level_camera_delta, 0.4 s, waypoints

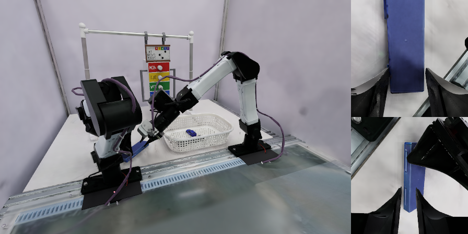R -131 374 582, -69 68 -23, -71 -60 37, 19. L -210 421 585, 48 72 49, 85 -24 -48, 50. Camera 456, 0 40 91, 100 0 0

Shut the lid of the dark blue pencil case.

R500500500500500500501 L479489515510498517498
